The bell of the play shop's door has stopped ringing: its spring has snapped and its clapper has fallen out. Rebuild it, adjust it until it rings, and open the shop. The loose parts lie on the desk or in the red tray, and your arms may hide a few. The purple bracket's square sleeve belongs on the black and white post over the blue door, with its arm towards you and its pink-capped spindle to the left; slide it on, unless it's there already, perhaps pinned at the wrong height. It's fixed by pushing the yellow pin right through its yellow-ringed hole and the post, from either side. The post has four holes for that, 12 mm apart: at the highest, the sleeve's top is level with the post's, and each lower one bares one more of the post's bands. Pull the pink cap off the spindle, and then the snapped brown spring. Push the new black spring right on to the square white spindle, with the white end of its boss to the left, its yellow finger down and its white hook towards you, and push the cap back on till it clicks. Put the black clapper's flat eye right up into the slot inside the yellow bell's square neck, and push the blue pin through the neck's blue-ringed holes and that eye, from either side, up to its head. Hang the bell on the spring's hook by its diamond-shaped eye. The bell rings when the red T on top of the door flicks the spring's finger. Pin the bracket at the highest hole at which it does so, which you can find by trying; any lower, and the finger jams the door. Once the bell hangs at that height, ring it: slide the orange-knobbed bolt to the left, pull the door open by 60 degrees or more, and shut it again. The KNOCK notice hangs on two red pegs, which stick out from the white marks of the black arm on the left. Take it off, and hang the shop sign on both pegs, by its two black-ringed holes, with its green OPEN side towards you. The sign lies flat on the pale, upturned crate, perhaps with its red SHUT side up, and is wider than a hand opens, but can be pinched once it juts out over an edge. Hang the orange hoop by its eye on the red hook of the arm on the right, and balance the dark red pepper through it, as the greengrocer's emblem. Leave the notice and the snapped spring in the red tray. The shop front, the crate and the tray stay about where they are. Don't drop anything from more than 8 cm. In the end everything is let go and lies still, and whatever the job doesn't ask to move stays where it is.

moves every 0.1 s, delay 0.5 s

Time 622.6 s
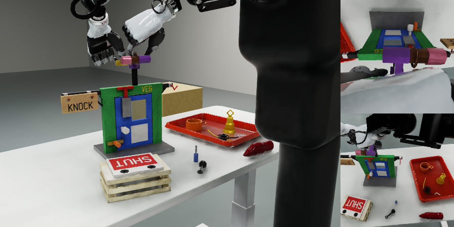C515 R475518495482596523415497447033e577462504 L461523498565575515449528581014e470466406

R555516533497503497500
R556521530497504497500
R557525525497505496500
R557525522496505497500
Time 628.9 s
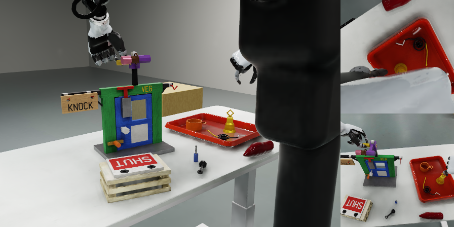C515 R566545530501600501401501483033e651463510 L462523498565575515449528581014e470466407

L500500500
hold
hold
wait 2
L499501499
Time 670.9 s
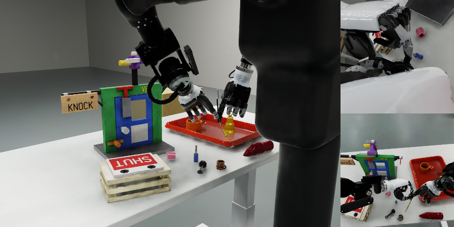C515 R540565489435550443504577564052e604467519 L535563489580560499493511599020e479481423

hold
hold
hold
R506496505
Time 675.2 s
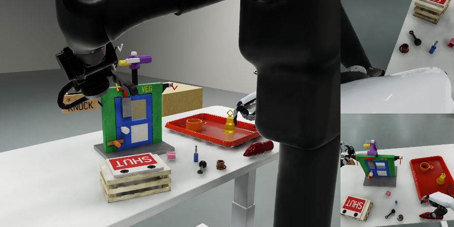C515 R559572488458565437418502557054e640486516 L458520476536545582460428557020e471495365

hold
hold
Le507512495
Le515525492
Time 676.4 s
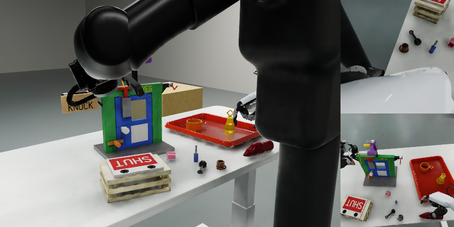C515 R559572488458565437418501557054e641487516 L462518478537543583461427555020e479508363

L493505495e537533517
L494505495499498498490e537530520
L494506495499498498490e536527524
L494507495498498498490e536524528
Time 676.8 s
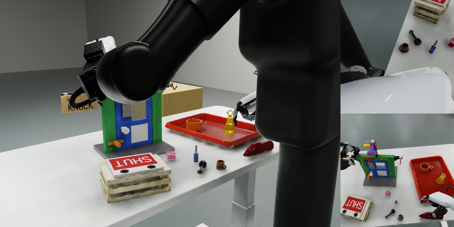C515 R559572488458565437418501557054e641487516 L464520479538544581461428557020e487519364

L495506496498498498490e535521531
L497505497
L498504497
L495505495
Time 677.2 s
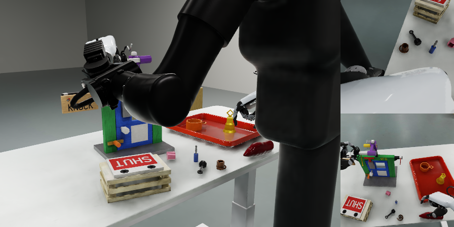C515 R559572488458565437418501557054e641487516 L463519479538544581462427557020e497528369

L496504496
L497503498
L498501499
hold
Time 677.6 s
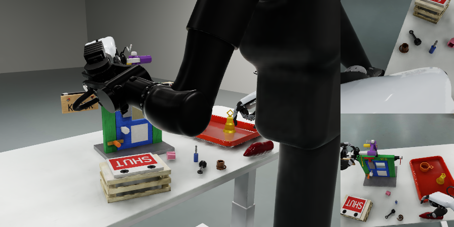C515 R559572488458565437418501557054e641487516 L463520479538543582460428557020e505533376

hold
hold
hold
hold
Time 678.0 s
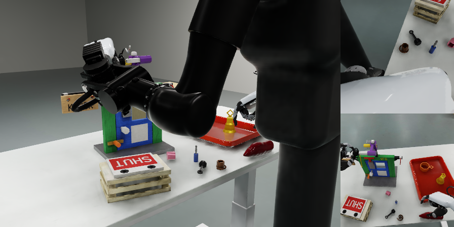C515 R559572488458565437418501557054e641487516 L462521478538544581460429557020e507534377

L501500500
L503500501500499500490
L504499501499498500490
L505500501e494496485
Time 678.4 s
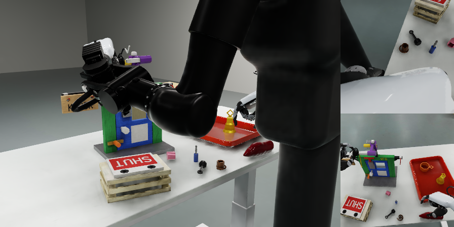C515 R559572488458565437418501557054e641487516 L462521478537544581460429557020e507534378

L504500500499499500490e489494481
L498502497498498502490
L501501499
L503501501
L503500502e489493488
L504500502e486491486
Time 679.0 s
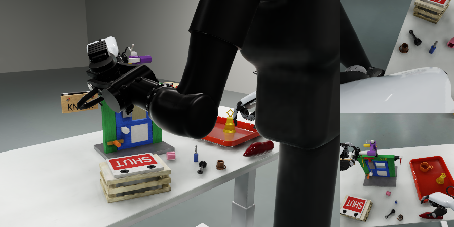C515 R559572488458565437418501557054e641487516 L464520479537544582458429557020e507534376

L499501498
L501501500
L503501501
L504500502
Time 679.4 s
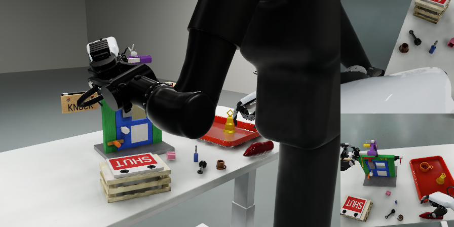C515 R559572488458565437418501557054e641487516 L465520479536545582458429557020e505533373

L504500502e495496495
L504501502e493495494
L501500500
L501500501
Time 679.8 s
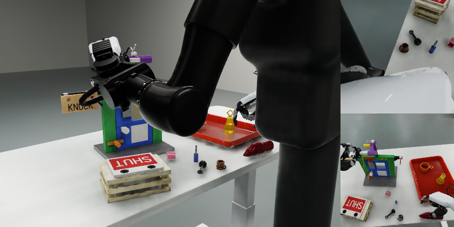C515 R559572488458565437418501557054e641487516 L466520479535546582459429557020e502531370

L503500502
L503500502
L504500502
L503500501
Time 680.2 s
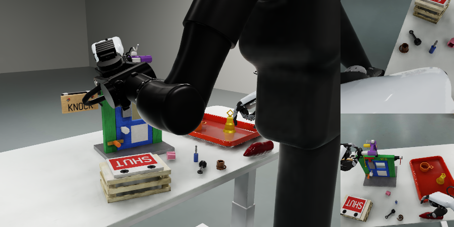C515 R559572488458565437418501557054e641487516 L467520480535546582458429557020e501530369

L503500502e495496496
L503501502e494496496
L502500501
L503500501
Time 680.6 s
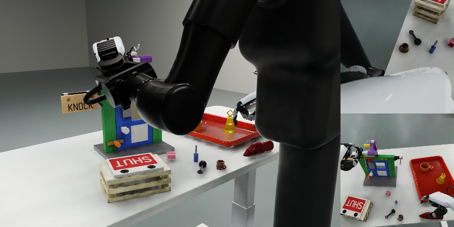C515 R559572488458565437418501557054e641487516 L468520481535546582459429557020e501530369

L502500501
L502500501
L503500502
L504500502
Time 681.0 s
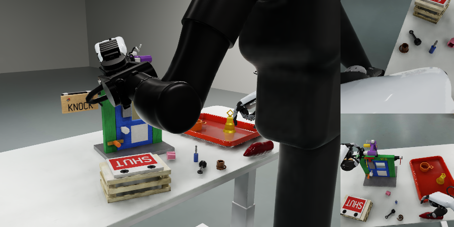C515 R559572488458565437418501557054e641487516 L469520482535546582458429557020e500529369

L504500502e495497498
L503500502e494496497
L501500501
L502500501
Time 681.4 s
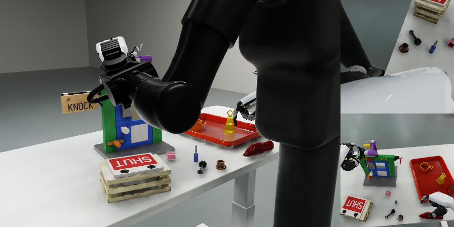C515 R559572488458565437418501557054e641487516 L470520482535546582458429557020e500529369

L504500502
L504500502
L503500501
L503500501
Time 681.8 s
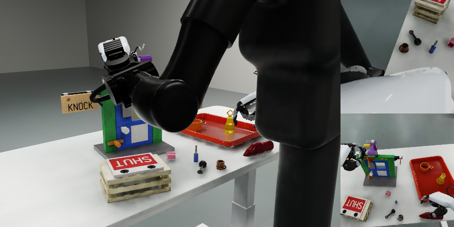C515 R559572488458565437418501557054e641487516 L471520483535546582458429557020e499529368

L504500502
L504500502e496497499
L504500502e495497498
hold
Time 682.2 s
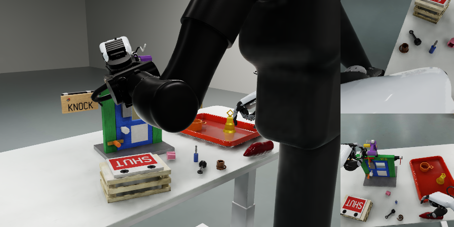C515 R559572488458565437418501557054e641487516 L472520483535546582458429557020e499529369

L502500501
L503500502
L503500502
L500500500
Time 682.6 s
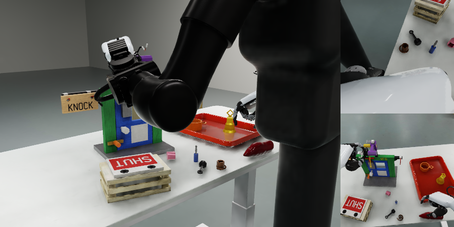C515 R559572488458565437418501557054e641487516 L473520484535546582458429557020e498529369

hold
hold
hold
hold
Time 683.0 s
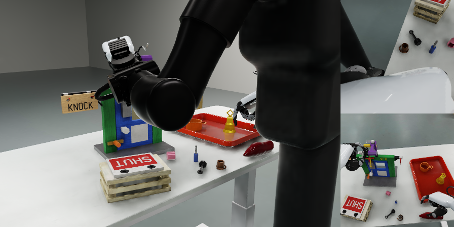C515 R559572488458565437418501557054e641487516 L473520484534546582458429557020e498528368

L500500500500500500521
L500500500500500500521
L500500500500500500515
hold
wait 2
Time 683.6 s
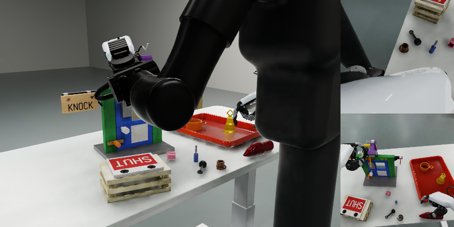C515 R559572488458565437418501557054e641487516 L473520484535546582458429557020e498528369

hold
hold
hold
hold
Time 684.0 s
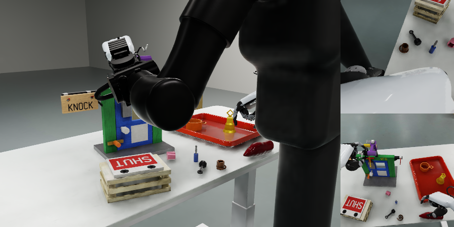C515 R559572488458565437418501557054e641487516 L473520484535546582459429557031e498528368

hold
L497496493
L494492485
L492484480500501502500
L492479478500503504500
L497462481500507510500
L503450484500511514500
L521446492501515515500
L537451497501516514500
L553472502500515512500
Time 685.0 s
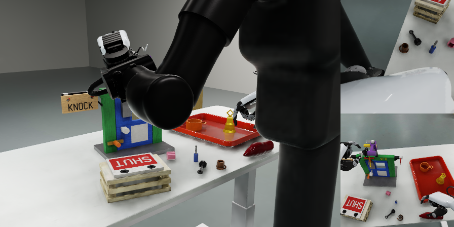C515 R559572488458565437418501557054e641487516 L471515479535545582460428557031e496525364

L561493506499514511500
L561515508497513508505
L557525508496511507505
L550537508493509504500
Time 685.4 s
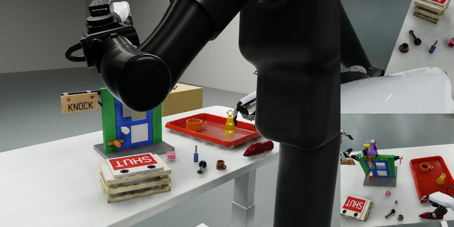C515 R559572488458565437418501557054e641487516 L476496474541551576482423562031e488518360

L544543507492508503500
L531551506489505500500
L520556505487503497500
L508562505484500495500
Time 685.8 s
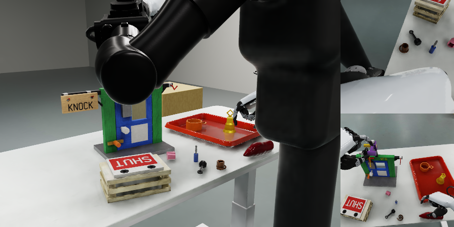C515 R559572488458565437418501557054e641487516 L500497476547560564505425566033e485516363

L501564504483499493500
L492564503482496494505e498501510
L487564503482495495505e496500512
L478560503482493498500
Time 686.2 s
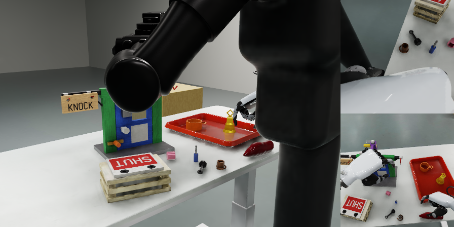C515 R559572488458565437418501557055e641487516 L516517479551570550515436575034e487520367

L477560503481491499500
L475558504482489500500
L473556504482489501500
L474548503484489502500e497500522
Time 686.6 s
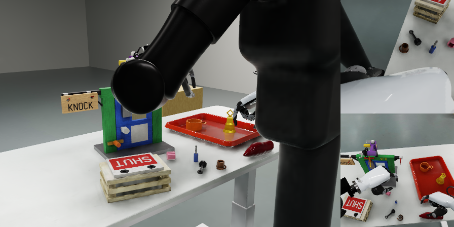C515 R559572488458565437418501557055e641487516 L516545480556576532508457590035e489523370

L477539504487489503500e497499521
L480525505492492503500
L489517504495495502500
L496508502498498501500
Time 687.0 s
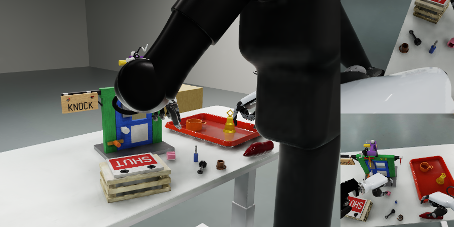C515 R559572488458565437418501557055e641487516 L505570481554582518494483598036e489524376

L500502501
hold
hold
hold
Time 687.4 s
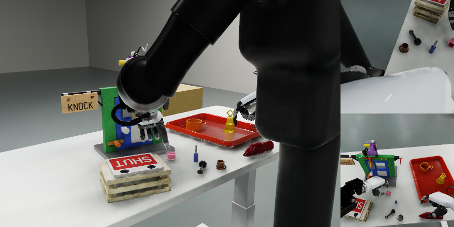C515 R559572488458565437418501557055e641487516 L496585482549587510481499598036e489524383

L503505502
L506511502
L509513501
L509514501
L508514501e500500506
L508512501e498498507
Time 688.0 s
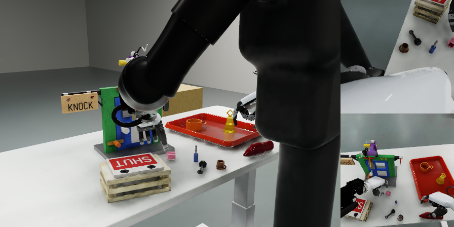C515 R559572488458565437418501557055e641487516 L496587482548587510480500598036e490525385

L501504502500499500460
L500501501500499500460
L500500501500500500481
L500500500500500500481
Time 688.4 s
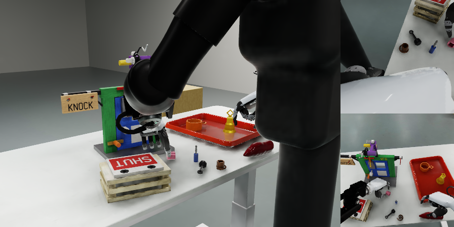C515 R559572488458565437418501557055e641487516 L499592482549587510480500598036e491526386

L500500500500500500481
hold
hold
hold
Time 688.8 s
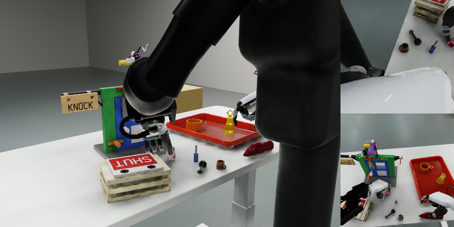C515 R559572488458565437418501557055e641487516 L500594483549587510480500598023e491526388

hold
L500491500
L500483500
L498473494499502499490
L497468488497505499490
L486463477495506499490
L476459468494505499490
L465458463492499499490
L461458462491494499490
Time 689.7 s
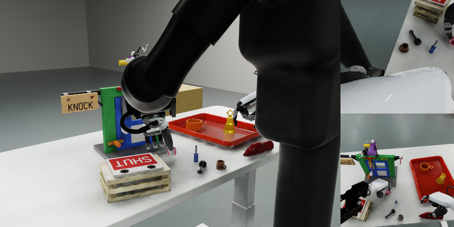C515 R559572488458565437418501557055e641487516 L501589483549587509481501598023e489524386

L457456470496489499490
L456455478500484499490
L457455489502482500490
L459455498504482501490
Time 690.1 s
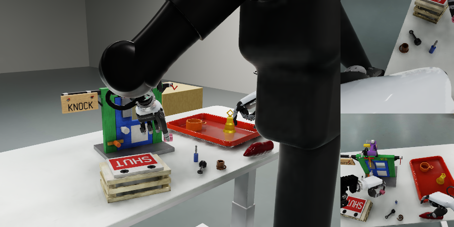C515 R559572488458565437418501557055e641487516 L496574473553585499487509599023e481517378

L461453509506484503490
L464453515506487504490
L471451522506491505490
L475451525505493507490
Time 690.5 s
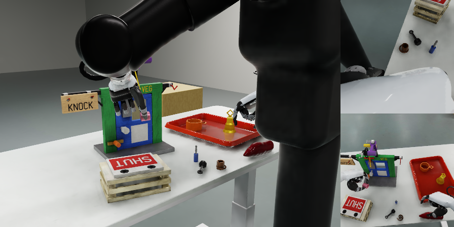C515 R559572488458565437418501557055e641487516 L479555464556583507470513594023e476507368

L488459526505496506490e488486522
L499466525504498505490e490485520
L506479518502499504490
L512488515
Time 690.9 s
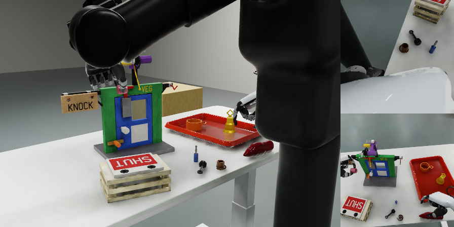C515 R559572488458565437418501557055e641487516 L464536467549583525449505586023e474504368

L511497508
L505498504e498496501
L501498501e498495499
L498497500
